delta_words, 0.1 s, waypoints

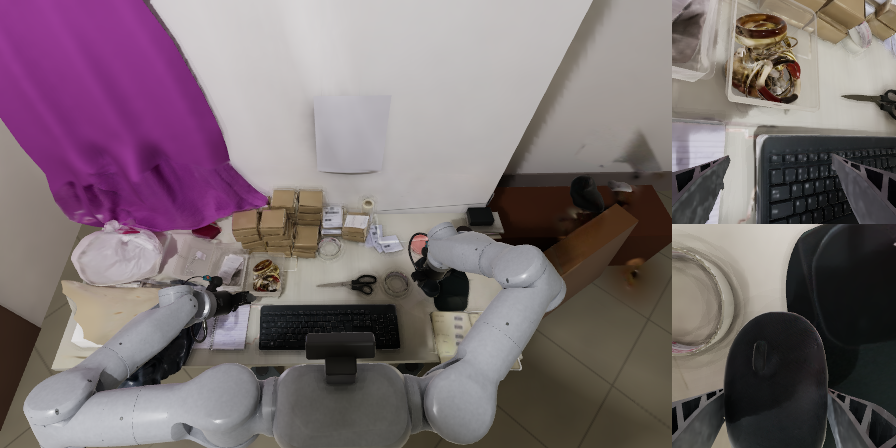R 298 1184 570, -1 100 0, 94 0 34, 53. L -267 1121 476, 45 80 40, 87 -49 0, 67. Camera 1246, 0 83 56, 100 0 0

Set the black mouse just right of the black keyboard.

R left 4 up 2 near 18 ccw 2 tipright 1 close 15 L right 0 tipaway 0 open 1
